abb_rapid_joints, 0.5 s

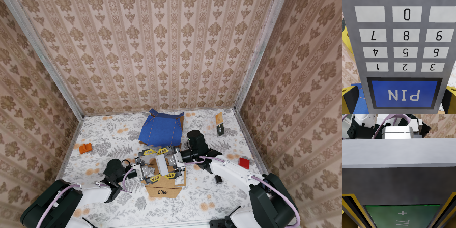R joints 29 81 48 2 -65 -59, 229 -12 229, -12 97 -23, 85 22 49, 82. L joints -32 88 22 66 43 30, 248 18 194, 26 -96 0, -84 -23 -49, 93. Camera -89 -35 896, 67 -4 -74, -7 -100 -1
T_ROB_R: MoveAbsJ [28.7,81.4,47.7,2.2,-64.7,-59.4], vmax, fine, tool0;
T_ROB_R: g_MoveTo 82.1;
T_ROB_L: MoveAbsJ [-32.2,88.4,22.3,66.0,42.8,29.8], vmax, fine, tool0;
T_ROB_L: g_MoveTo 93.1;

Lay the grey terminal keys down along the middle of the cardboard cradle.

T_ROB_R: MoveAbsJ [28.6,81.2,47.9,1.9,-65.5,-59.6], vmax, fine, tool0;
T_ROB_R: g_MoveTo 40.7;
T_ROB_L: MoveAbsJ [-27.2,84.1,17.2,66.1,47.8,30.2], vmax, fine, tool0;
T_ROB_L: g_MoveTo 93.8;
